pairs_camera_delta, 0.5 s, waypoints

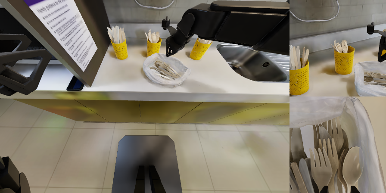R 128 -227 433, -21 19 96, 75 -60 29, 17. L -241 -105 172, 57 -72 39, 82 49 -29, 99. Base. Camera 363, 1 -51 -86

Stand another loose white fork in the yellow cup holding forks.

R: position x=+3 y=+51 z=+23 rotation rx=-16.6 ry=+12.3 rz=-9.8 grip=-1 | L: position x=+0 y=+0 z=+0
